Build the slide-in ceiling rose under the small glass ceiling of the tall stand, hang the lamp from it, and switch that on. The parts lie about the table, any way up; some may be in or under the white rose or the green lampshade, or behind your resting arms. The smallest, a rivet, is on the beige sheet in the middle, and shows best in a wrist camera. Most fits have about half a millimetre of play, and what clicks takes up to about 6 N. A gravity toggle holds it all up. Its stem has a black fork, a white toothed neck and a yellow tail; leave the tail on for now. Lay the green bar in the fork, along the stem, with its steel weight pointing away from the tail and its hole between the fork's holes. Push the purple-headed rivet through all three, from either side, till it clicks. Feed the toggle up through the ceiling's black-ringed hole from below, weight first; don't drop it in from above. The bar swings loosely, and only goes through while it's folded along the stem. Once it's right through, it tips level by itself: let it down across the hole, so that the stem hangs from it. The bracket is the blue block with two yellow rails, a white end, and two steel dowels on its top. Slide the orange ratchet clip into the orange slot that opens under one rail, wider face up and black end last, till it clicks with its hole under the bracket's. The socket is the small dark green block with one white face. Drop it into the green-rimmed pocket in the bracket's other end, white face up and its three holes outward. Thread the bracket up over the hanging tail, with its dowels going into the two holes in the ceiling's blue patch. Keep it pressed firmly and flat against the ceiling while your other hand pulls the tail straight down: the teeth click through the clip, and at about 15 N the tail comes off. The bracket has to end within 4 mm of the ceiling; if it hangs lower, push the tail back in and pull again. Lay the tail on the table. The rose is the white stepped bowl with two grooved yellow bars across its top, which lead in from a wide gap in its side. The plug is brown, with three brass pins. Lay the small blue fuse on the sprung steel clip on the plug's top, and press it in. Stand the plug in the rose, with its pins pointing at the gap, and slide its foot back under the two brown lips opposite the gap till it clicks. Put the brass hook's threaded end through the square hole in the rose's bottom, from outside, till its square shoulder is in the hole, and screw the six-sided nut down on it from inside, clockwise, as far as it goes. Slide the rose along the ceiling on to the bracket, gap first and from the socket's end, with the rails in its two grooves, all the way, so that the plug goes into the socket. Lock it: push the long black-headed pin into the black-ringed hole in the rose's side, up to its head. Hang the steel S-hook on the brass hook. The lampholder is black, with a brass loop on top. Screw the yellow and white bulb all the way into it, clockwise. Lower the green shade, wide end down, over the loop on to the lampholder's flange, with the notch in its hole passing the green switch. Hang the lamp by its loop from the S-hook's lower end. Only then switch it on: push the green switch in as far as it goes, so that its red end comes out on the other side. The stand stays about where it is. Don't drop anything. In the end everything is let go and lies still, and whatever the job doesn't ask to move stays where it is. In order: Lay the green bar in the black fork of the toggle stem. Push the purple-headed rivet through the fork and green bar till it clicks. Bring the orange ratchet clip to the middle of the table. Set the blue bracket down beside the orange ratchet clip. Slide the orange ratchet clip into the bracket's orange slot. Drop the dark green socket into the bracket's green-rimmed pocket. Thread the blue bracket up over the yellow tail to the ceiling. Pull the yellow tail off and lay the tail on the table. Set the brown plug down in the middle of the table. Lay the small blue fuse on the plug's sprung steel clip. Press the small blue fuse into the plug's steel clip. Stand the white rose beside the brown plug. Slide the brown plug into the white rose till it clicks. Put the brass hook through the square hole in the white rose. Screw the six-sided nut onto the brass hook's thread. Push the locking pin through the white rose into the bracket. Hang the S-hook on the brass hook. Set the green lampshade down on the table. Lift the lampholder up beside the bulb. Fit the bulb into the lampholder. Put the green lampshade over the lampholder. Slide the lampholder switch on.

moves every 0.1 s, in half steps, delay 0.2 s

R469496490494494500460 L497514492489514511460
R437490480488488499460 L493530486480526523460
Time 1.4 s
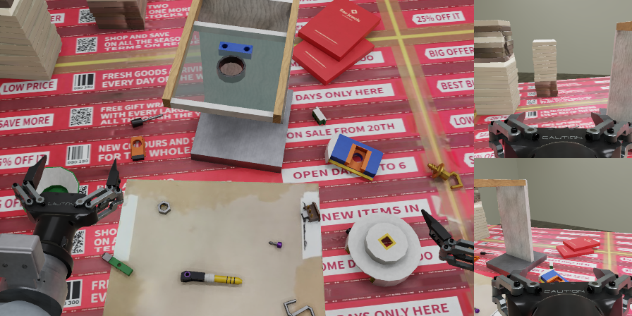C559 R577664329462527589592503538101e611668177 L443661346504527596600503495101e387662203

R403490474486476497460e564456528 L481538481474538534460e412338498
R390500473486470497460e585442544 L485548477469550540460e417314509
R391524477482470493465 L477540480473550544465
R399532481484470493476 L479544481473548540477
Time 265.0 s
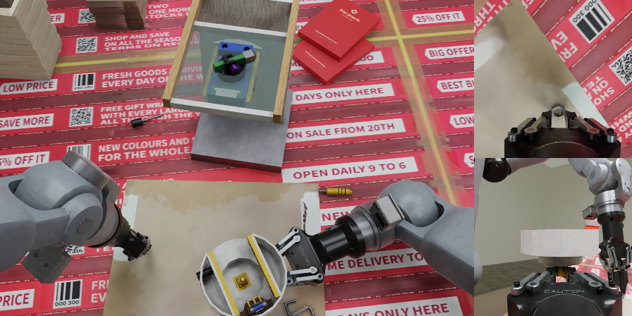C559 R501686303409496460460492591015e620652270 L461706326516596521423499563021e403572265

L500506496
L498504496e512492505
L498502498e512492505
L498502496
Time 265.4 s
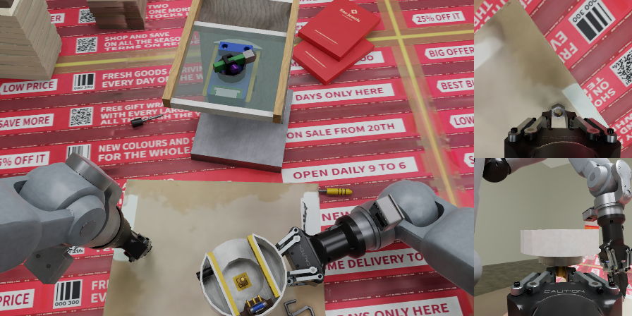C559 R501686303409496460460492591015e620652270 L461707326516596521423499563021e405571266

L498504496
L498504496
L498502496
L498502496
L498502496
L498502496
L498502496
L498502496
hold
L500502498498500500514
L500500500498500500509
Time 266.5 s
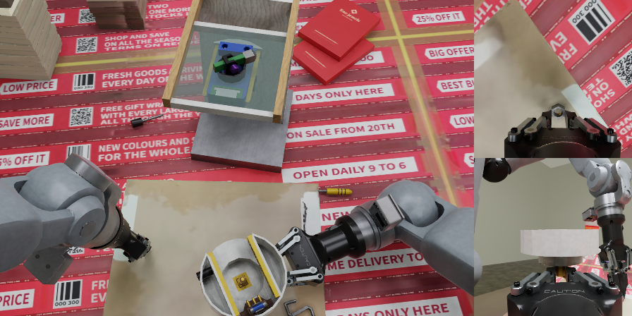C559 R501686303409496460460492591015e620652270 L461708326516597521422499563021e407569266

L500500502500500500507
Le520484505
L498484498e520472495
L495468492
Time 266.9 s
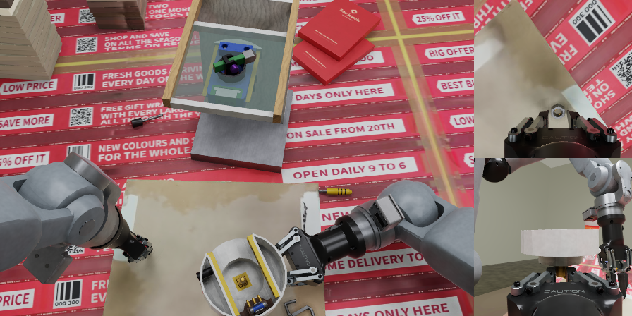C559 R501686303409496460460492591015e620652270 L461708326517597520422500563029e407568266

L493460492
L493460490
L496476494e509476485
L500494498e514486499
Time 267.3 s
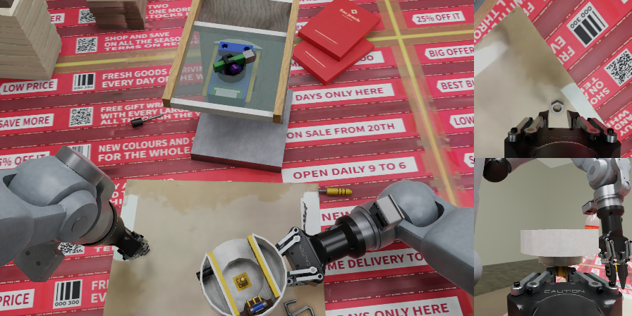C559 R501686303409496460460492591015e620652270 L460701325516597520422500563029e408563263

L500504498
hold
hold
hold
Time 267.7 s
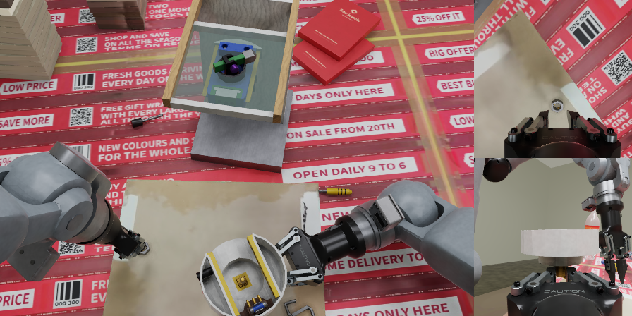C559 R501686303409496460460492591015e620652270 L459699324516597520422500563029e410561262

L500500500500520506506
L502498502497538514506
L500496506497556520505e560476526
L503494510497568520500e572474529
L497496510495570520500
L497496510495570520500
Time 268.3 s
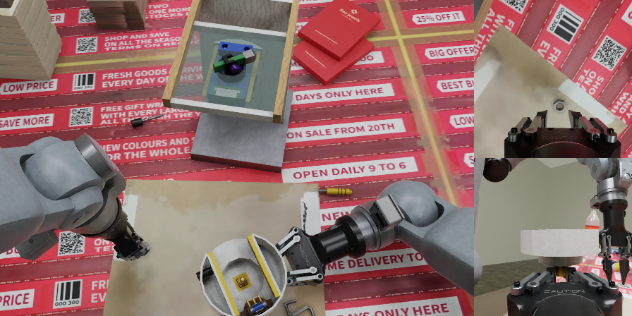C559 R501686303409496460460492591015e620652270 L460699324511599512453495588035e419558266

L497496510493566516500
L499496508491562513500
L495496510493546510500e509512515
L499498508495534508500e491516511
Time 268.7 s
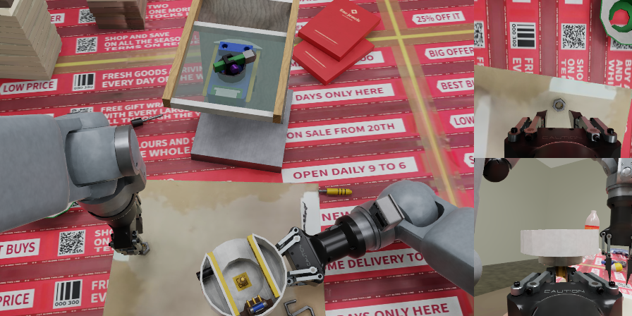C559 R501686303409496460460492591015e620652270 L460698325503600502501498600035e429556271

L504498506498516502500
L506498504
hold
hold
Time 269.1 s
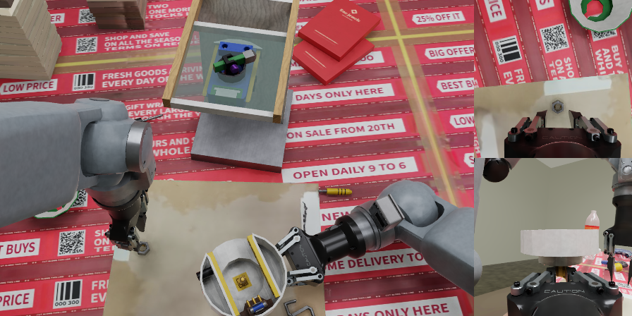C559 R501686303409496460460492591015e620652270 L460698326500600500516500599035e430558273

hold
L502516502
L500536502502502500500
L500540500
L498534498e479532515
L498522500e473528510
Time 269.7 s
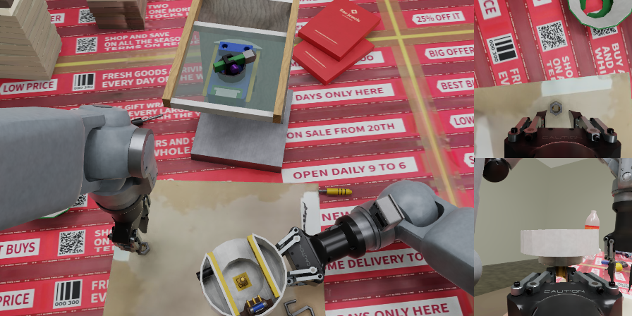C559 R501686303409496460460492591015e620652270 L460702326501600500516499599035e430560274

L502514500
L502504502
hold
hold
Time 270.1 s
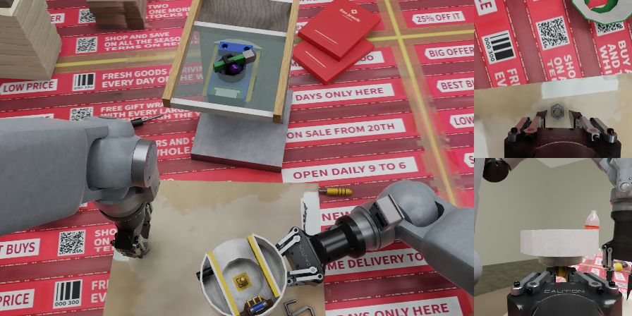C559 R501686303409496460460492591015e620652270 L460707326500600500517500599035e427564276

hold
L498500502500500500473
L500500500500500500473
L500500500500500500480
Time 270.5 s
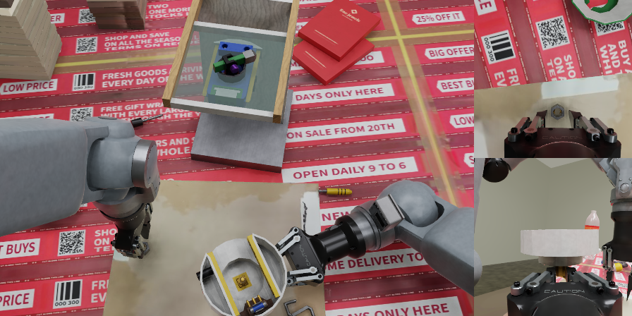C559 R501686303409496460460492591015e620652270 L460707326500600500517499599028e427564276

L500500500500500500488
L500500500500500500488
L500500500500500500488
L500480498
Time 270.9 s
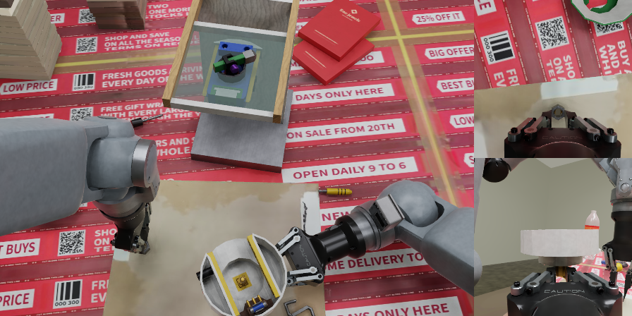C559 R501686303409496460460492591015e620652270 L460707326500600501517499599021e427564276

L500458498
R492502501500506500490 L504448502501470492490
R484502501500514498490 L510452503501442486490
R480502497498518498490 L508454501501428484490
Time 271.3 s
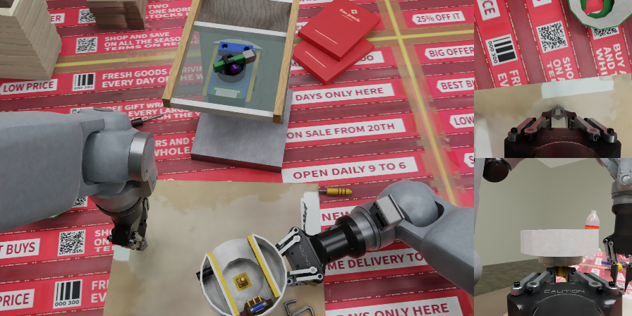C559 R501686304408496461461492592015e621652269 L460701326501600501513499599021e425562273

R478502493498518498490 L512452497499424482490
R478504493498516498490 L509454491497424480490
R478502493496516500490e516510467 L509454489497426482490e471476454
R478502495496518500490e514514465 L507458484495432486490e499462458
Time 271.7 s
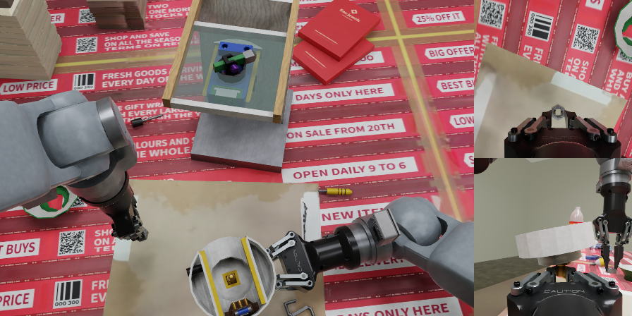C559 R496687305403498475475493597015e624651264 L462691326513599505454502589021e415559265

R480500493498518500490 L501462484493438490490
R482498495498516498490 L499468482493440490490
R482500495498514498490 L501466482493440490490e531448462
R480500495498514500490 L501466478491442491490e556436464
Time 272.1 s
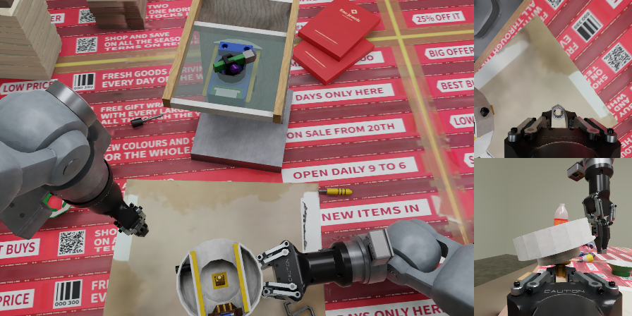C559 R492688305401499488488495599015e627652259 L463682324520597510418511556021e414553256

R480502493498516500490 L497468480492442493490
R478502493498516500490 L497470478490440493490
R479500491498516500490e506512472 L500472474488438495490
R478500493498518498490e506514472 L500472476488438495490e560454466
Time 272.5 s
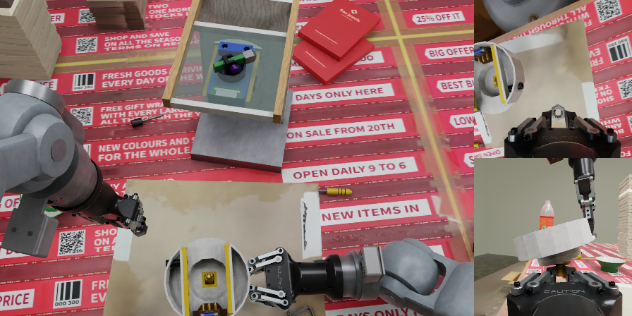C559 R489689306400500500500496600015e629653256 L465675320523597513403521515021e422543249

R478500495498518500490 L500474474488436495490
R478498493498518500490 L498478474486434497490
R476500492498518500490 L500482472484432499490e518482471
R477498490498516500490 L502486474484430499490e491494477
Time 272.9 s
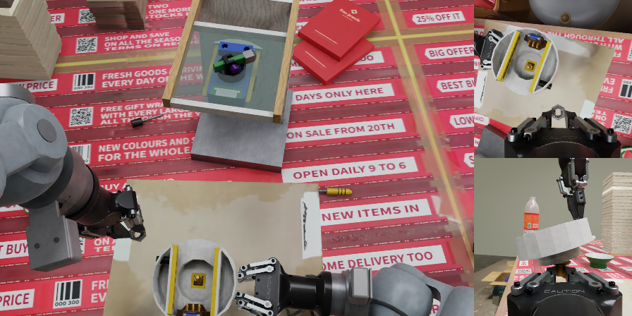C559 R485691306401501515515497599015e629655251 L466669316520597514409524466021e432535242

R474500492498518500490 L512486473484428495490
R474498492498518500490 L512492477482426497490
R475498488496518502490 L507498478480424499490e494502502
R476498492498518502490 L507506480480422501490e471512512
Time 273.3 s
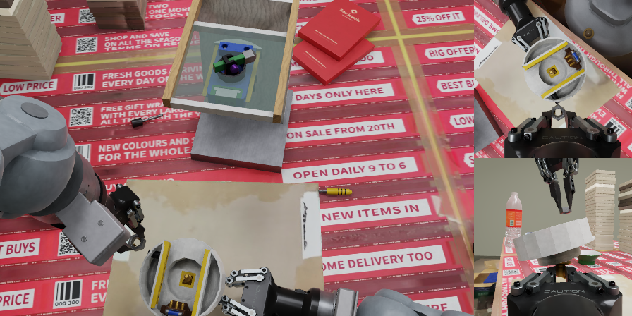C559 R481691307404503527527498596015e629657249 L467666312516598513436520426021e435533239

R475500490498516500490 L517506483480424499490
R476500492498516500490 L517512487480424501490
R476498492498516502490 L515516491480424503490e486518533
R478498493498516502490 L514522493482428503490e477522539
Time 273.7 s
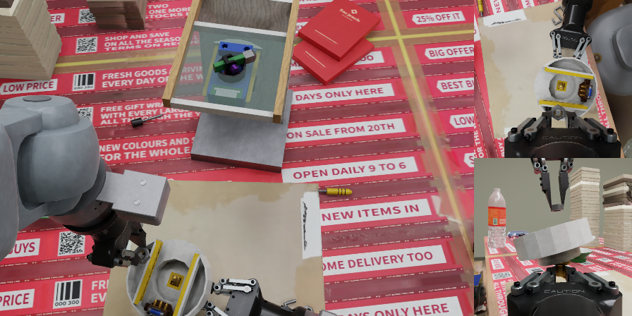C559 R477692307408504540540499592015e626662247 L469667308511599505487506401021e435534241

R478498493498514500490 L518522495484434501490
R482496493498510500490 L512518499488450503490
R488494493500506502490e487522483 L508514501492464503490
R494496496e493514486 L504506502496482502490
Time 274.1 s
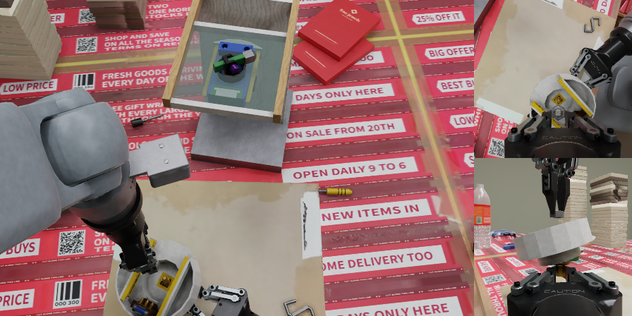C559 R473693307414505551551500586015e623668245 L472672307508600496541493409021e436537248

R498496498 Le516496503
R498496500 Le512496499
hold
hold
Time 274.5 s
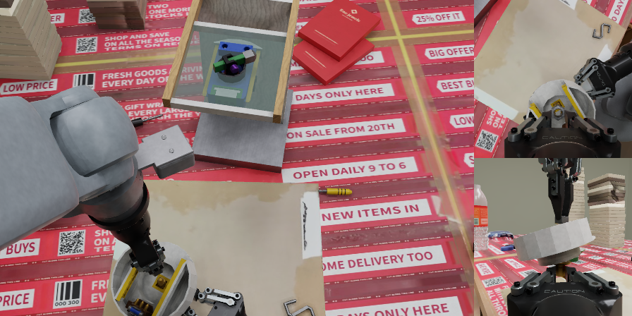C559 R472693306415505552552500586015e621670243 L472673307508600494548491413021e438537250

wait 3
R500498498496500504490
R498498498492500505490
R498500496488502507490
R498498496485502509490
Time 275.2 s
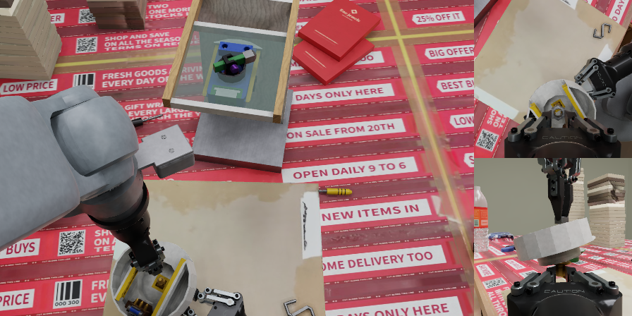C559 R472693306414505552552504585015e621670243 L472673307508600494548491413021e439537250

R498496494485500509490
R496496496488500507490
R498496496490500507490
R498496496490500507490
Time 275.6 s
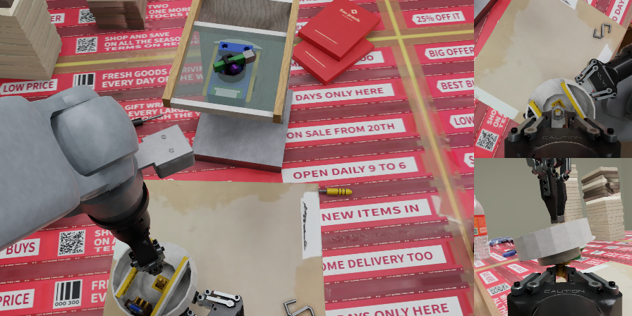C559 R472693305415505552552515584015e621671242 L472673307508600494548491413021e439537250

R498498496492500505490
R498496496492500505490
R498496496494500506490
R498496498
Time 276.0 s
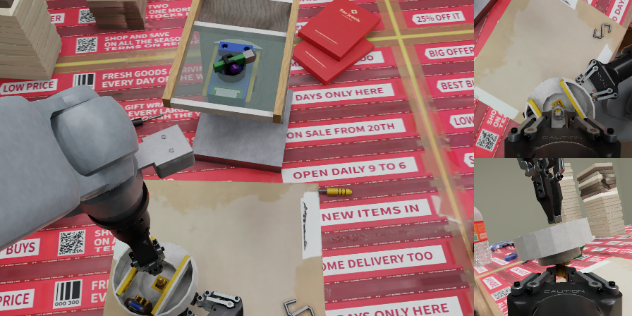C559 R471693305415505552551522583015e621671242 L472673307508600494548491413021e439537250

hold
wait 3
R498500498494502504490
R496498496490502507490
R495496492485500509490
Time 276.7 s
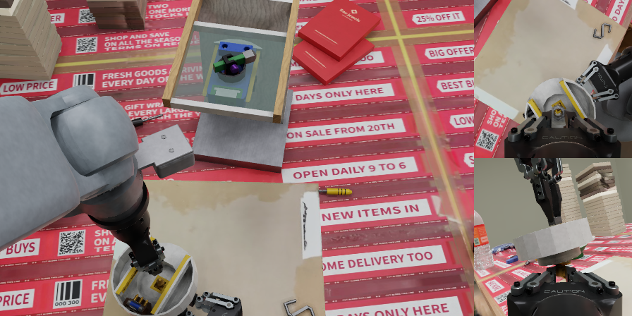C559 R471692304415505552551525582015e621671241 L472673307508600494548491413021e439537250

R495494492483500509490
R495492490485500509490
R495492490485500511490
R495494492485500511490
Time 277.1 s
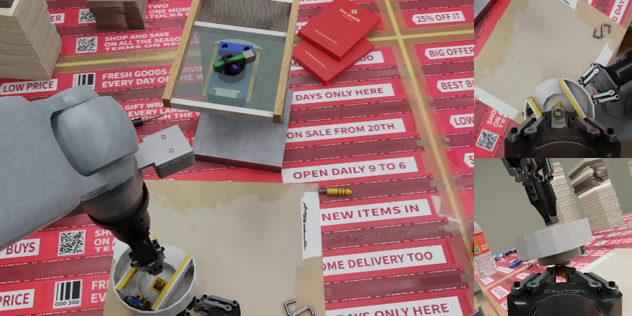C559 R470692303415505552550538578015e620672240 L472673307508600494548491413021e439537250

R495492492487500509490
R496492494490500505490
R496492494492500505490
R496496496e497506490
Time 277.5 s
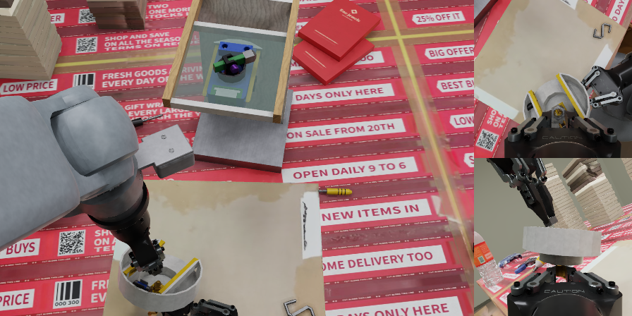C559 R469691302415505552548547574015e620673239 L472673307508600494548491413021e439537250

R498498496
hold
hold
hold
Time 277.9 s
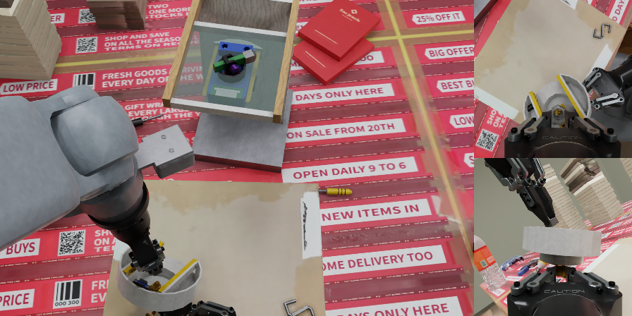C559 R469691301415504552547551573015e619674238 L472673307508600494548491413021e439537250

R500500500504500496490
R502500502508500495490
R502500504512500493490
R504502506517498491490
R503506508519498489490
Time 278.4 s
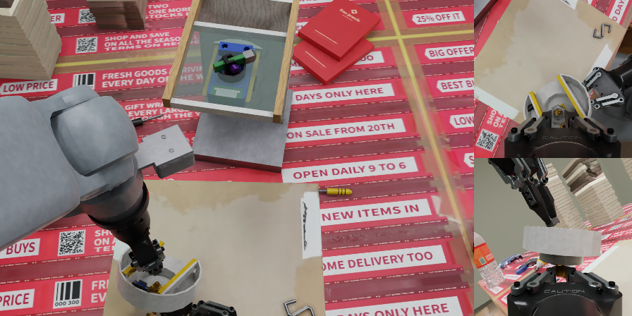C559 R469691302415505552548546575015e619674238 L472673307508600494548491413021e439537250

R505508508519500487490
R505508508519500487490
R505506508519500487490
R505506510519500487490
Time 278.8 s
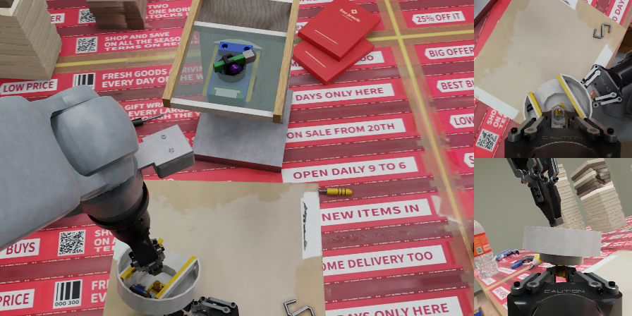C559 R470691303415504552550530581015e620673239 L472673307508600494548491413021e439537250

R505504508519498487490
R505504510517500489490
R505504510517500489490e500500496
R504504506515500491490
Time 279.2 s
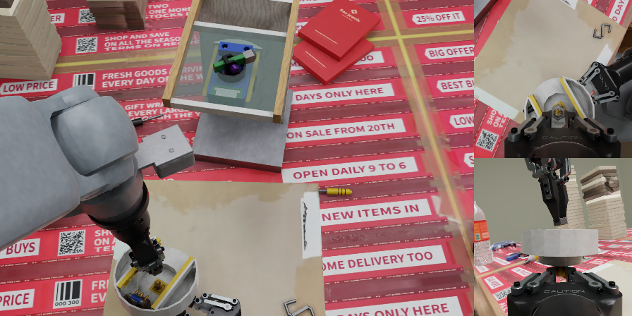C559 R471692305415504552552514584015e621672240 L472673307508600494548491413021e439537250

R506504506512500493490
R504504506508500495490
R504504506506500494490
R502502504506500496490
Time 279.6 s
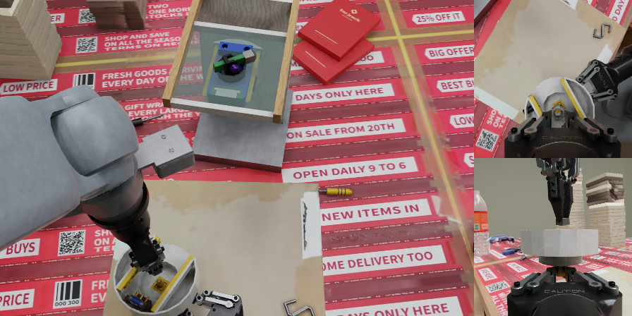C559 R472692305415504552552504585015e621671240 L472673307508600494548491413021e439537250

R502502504
hold
hold
hold
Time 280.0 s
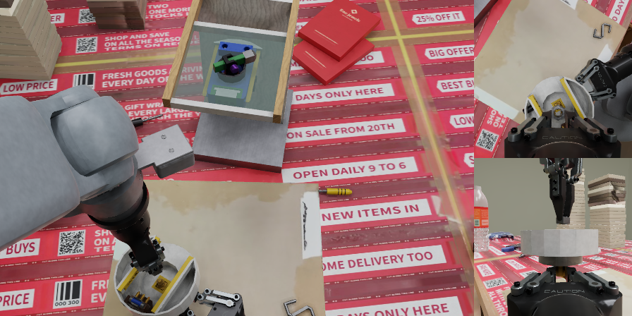C559 R472693306414504552552501586015e621671241 L472673307508600494548491413021e439537250

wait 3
L500514498
L500526496
L501536492
L501540492
L501532492
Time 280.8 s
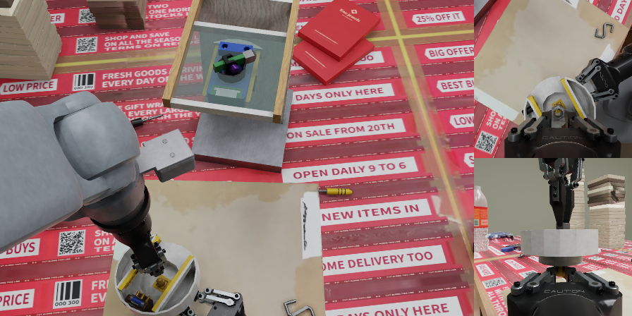C559 R472693306415504552552501585015e621671241 L472676307508600495548492413021e439538252

L501520492
L500508498
L500506498
hold
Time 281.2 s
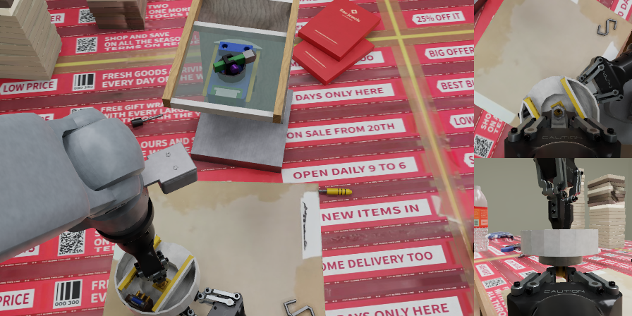C559 R472693306415504552552501585015e621671241 L473681307508600495548492413021e439540255

hold
hold
hold
L500506498498500500506
L500512496
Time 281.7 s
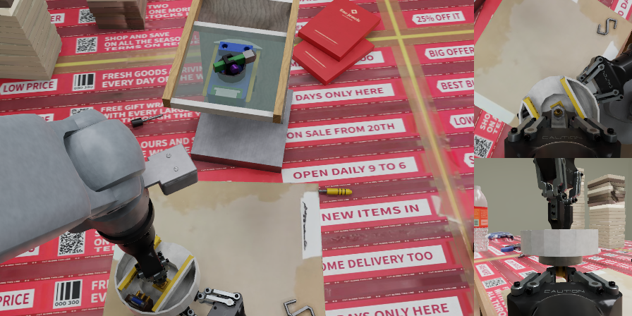C559 R472693306415504552552501585015e621671241 L473682306508600495548491413021e439540255

L500512498
L500510498
L500510498
L500510496
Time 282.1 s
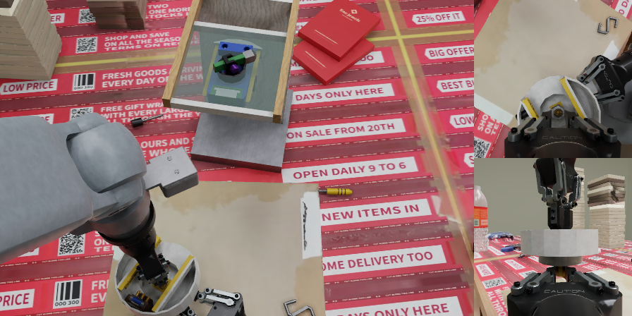C559 R472693306415504552552501585015e621671241 L473683306508600494548491413021e439541257

L500510498
L500510496
R500494498 L500508496
R498492498 L498504496
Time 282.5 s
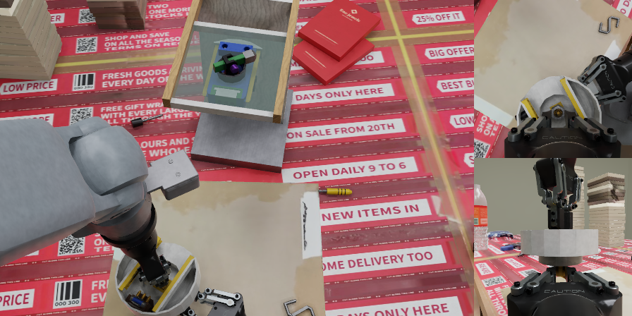C559 R472693306415505552552501585015e621671241 L473685306508600494548491413021e439541258

R498492498 L498504496
R498490498 L498504496
R498490498 L498504496
R498490498 L498504496
R498490498 L498504496
R498490498 L498502496
R498496498
R498496500
